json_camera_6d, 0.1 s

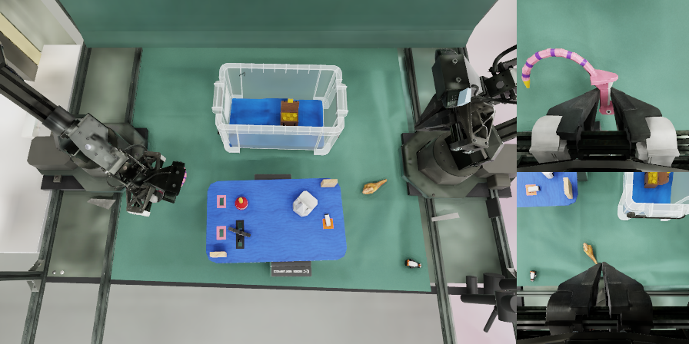R 310 -88 612, -41 27 87, 1 -95 30, 0. L -251 56 841, 20 35 91, -17 93 -32, 11. Camera 873, -1 -30 -95
{"right": {"position": [0.310, -0.088, 0.612], "rotation": [-0.911, -0.134, -0.390, 0.012, -0.954, 0.300], "gripper": 0.000}, "left": {"position": [-0.251, 0.056, 0.841], "rotation": [0.965, 0.089, -0.247, -0.168, 0.932, -0.320], "gripper": 0.011}}

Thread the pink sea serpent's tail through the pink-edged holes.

{"right": {"position": [0.310, -0.088, 0.612], "rotation": [-0.911, -0.132, -0.390, 0.011, -0.954, 0.298], "gripper": 0.000}, "left": {"position": [-0.234, 0.067, 0.801], "rotation": [0.935, -0.008, -0.354, -0.162, 0.879, -0.448], "gripper": 0.000}}
